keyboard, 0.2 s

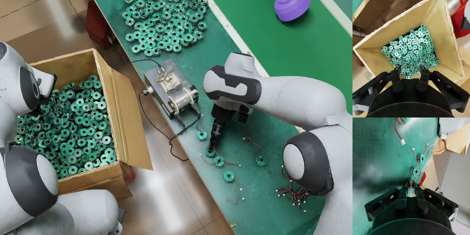R 125 1156 292, -24 67 -70, -21 -74 -64, 18. L -430 1037 401, 0 100 0, -20 0 -98, 55. Camera 1192, 0 95 32, 100 0 0

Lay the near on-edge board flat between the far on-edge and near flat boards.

R> z15
